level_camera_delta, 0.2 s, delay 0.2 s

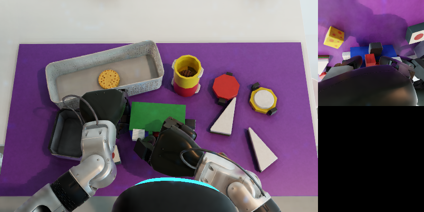R -3 795 243, -16 85 50, -99 -17 -3, 34, tips -31 63 135, -31 104 128, -56 41 57. L -84 813 293, 27 96 3, 5 -5 100, 15, tips 0 72 130, 3 94 132, 44 42 57. Camera 855, -1 93 37, 100 1 0

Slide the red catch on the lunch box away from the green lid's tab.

R501500501500500500488t500503499i501498500 L501502499499500500485
